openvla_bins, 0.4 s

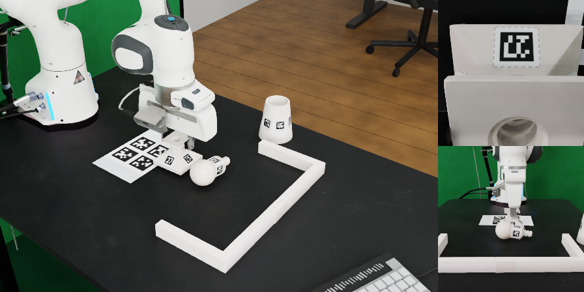R -96 -15 1257, 0 84 54, -82 -31 48, 54. Camera 740, 0 -84 -55

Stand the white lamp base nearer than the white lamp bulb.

128 132 130 128 129 129 255
